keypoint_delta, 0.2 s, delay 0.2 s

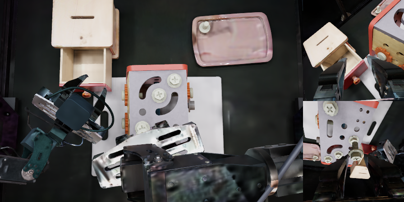R -18 446 -8, -10 98 20, -94 -3 -33, 31. L -134 547 101, 39 48 79, 78 29 -56, 39. Camera 698, -1 99 12, 100 1 0

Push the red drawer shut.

R505533454449478546509481563 L499510479486511502462535487
